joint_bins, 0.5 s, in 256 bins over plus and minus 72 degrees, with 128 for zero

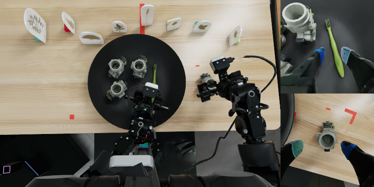R joints -5 39 -3 96 38 12 -66, 267 -247 109, 34 11 -93, 32 -95 0, 75. L joints 9 3 38 74 0 21 16, 261 -37 51, 74 -24 -63, -31 -95 0, 33. Camera 146 1 850, 12 1 -99, -2 -100 -1

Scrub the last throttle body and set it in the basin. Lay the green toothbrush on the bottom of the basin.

128 128 128 127 128 128 128 204 128 128 128 128 128 128 128 86
